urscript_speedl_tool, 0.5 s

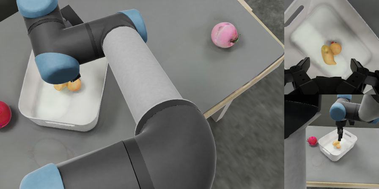R -206 918 446, 0 100 -1, 61 -1 -79, 85. Camera 1038, 0 93 37, 100 0 0

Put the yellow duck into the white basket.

speedl(in_tool([0.001, 0.001, -0.003, 0.00, 0.00, 0.00]), a=5)
rq_move(1)
